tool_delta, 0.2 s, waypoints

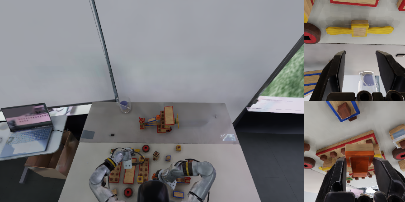R 3 989 272, -45 87 21, -47 -3 -88, 30. L -164 1002 430, -3 86 51, -100 -1 -5, 37. Camera 1086, -1 76 65, 100 2 0

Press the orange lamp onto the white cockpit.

R484543509483499468470 L500500500500500500499
